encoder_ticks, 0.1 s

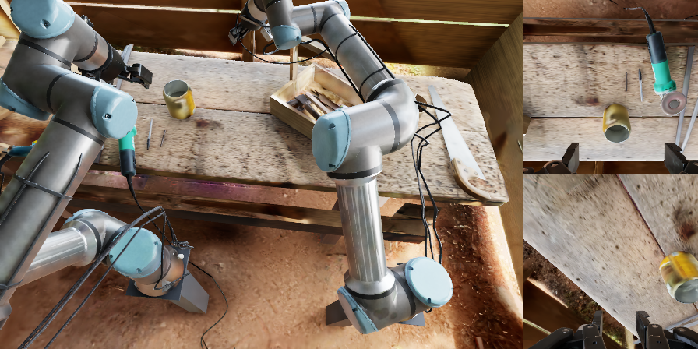R joints 114 -45 45 -121 -74 -25, 745 202 298, 34 46 -82, -81 58 -1, 40. L joints 71 -126 112 -102 -81 -16, 372 421 412, 46 1 -89, -1 100 1, 87. Camera -180 44 963, 50 3 -86, 9 -100 2
3347,1536,2562,672,1205,1758,40,2861,609,3326,885,1127,1863,87

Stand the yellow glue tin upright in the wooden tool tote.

3432,1635,2485,637,1200,1776,40,2861,609,3326,885,1127,1863,88
